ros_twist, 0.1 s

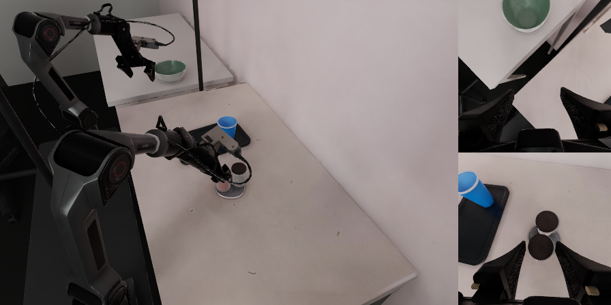R 349 -57 81, 58 14 -81, 23 -97 0, 56. L 230 480 144, 21 24 -95, 76 -65 0, 94. Camera 142 -600 702, 29 67 -69, 92 -39 0

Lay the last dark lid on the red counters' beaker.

right_twist: {linear: {x: 0.000, y: 0.000, z: 0.000}, angular: {x: 0.00, y: 0.00, z: 0.00}}
right_gripper: {position: 0.055}
left_twist: {linear: {x: 0.000, y: 0.000, z: 0.000}, angular: {x: 0.00, y: 0.00, z: 0.00}}
left_gripper: {position: 0.094}
